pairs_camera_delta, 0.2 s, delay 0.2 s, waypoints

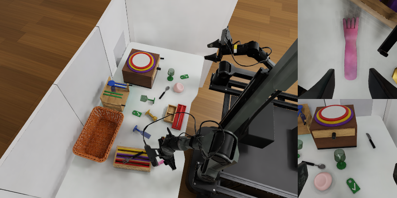R 337 -273 1131, -87 -2 50, 32 -78 54, 100. L 86 310 1036, 1 52 85, -40 -78 48, 41. Camera 1107, 0 -52 -85

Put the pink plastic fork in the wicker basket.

L: position x=-6 y=+9 z=+12 rotation rx=+0.0 ry=+0.0 rz=+0.0 grip=-1
